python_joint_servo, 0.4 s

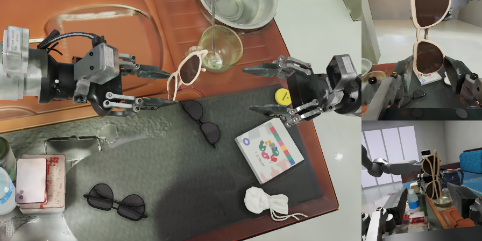R joints -41 33 -14 88 63 20 -69, 381 -74 344, -1 100 9, 100 1 -3, 61. L joints 45 -49 -3 -90 -37 -2 71, 397 42 300, -1 -99 -14, -100 0 2, 42. Camera 154 207 857, 31 -29 -91, -10 -96 27
right.servo_j([-0.716, 0.584, -0.236, 1.532, 1.107, 0.350, -1.205])
right.gripper.move(0.061)
left.servo_j([0.791, -0.847, -0.060, -1.576, -0.648, -0.028, 1.246])
left.gripper.move(0.042)

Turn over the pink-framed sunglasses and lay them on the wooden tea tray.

right.servo_j([-0.743, 0.465, -0.319, 1.845, 0.818, 0.049, -0.796])
right.gripper.move(0.065)
left.servo_j([0.526, -0.831, 0.130, -1.505, -0.378, 0.155, 1.197])
left.gripper.move(0.000)
